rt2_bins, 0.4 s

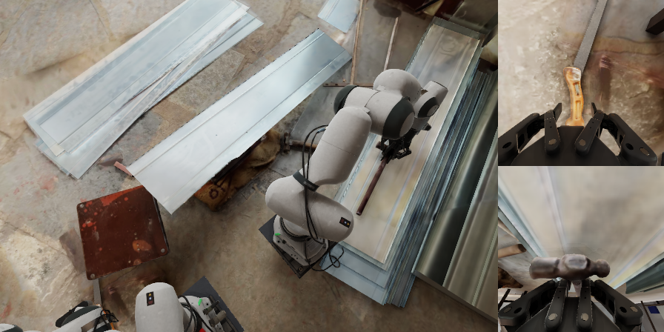R -47 -767 123, -22 61 -76, -94 -33 0, 23. L 190 548 35, 3 -2 -100, -5 -100 2, 68. Camera -17 -17 1343, 25 -21 -94, -64 -77 0

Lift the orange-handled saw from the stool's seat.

0 128 128 124 128 128 128 255 128 128 120 128 128 128 60
